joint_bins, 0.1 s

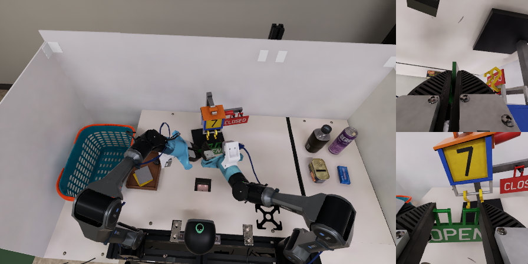R joints 55 87 -40 53 -38 -22, 333 2 187, 87 42 -26, 36 -90 -25, 57. L joints -17 84 -59 -47 49 -103, 306 59 159, 26 -65 -71, 92 39 -2, 5. Camera -142 44 952, 57 2 -82, 6 -100 1

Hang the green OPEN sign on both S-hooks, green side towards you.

129 128 128 128 129 127 42 128 128 128 128 128 128 55
